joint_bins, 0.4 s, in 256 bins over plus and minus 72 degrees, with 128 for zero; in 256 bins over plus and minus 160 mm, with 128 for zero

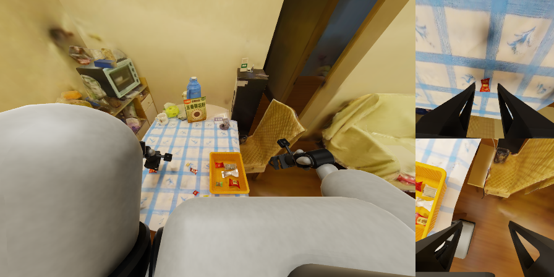R joints 26 44 24 -135 23 70 -24, 429 -331 148, 48 13 -87, 26 -97 0, 89. L joints -41 56 -68 -74 -8 11 -46, 443 374 71, 2 0 -100, -100 -7 -2, 42. Torso joints 707. Base. Camera 66 61 711, 69 0 -72, 0 -100 0

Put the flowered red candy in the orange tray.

128 128 128 128 128 128 128 253 137 118 144 157 116 108 126 122 128 128 128 128
